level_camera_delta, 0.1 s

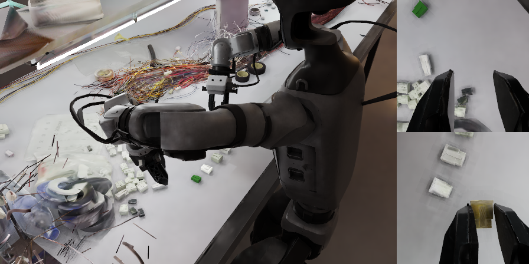R 51 601 810, -6 86 -51, -98 3 18, 18. L -70 545 540, 34 94 7, 20 0 -98, 33. Camera 656, 0 63 78, 100 0 0

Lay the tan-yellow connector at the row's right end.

R522498502501448503486 L500500500500500500499
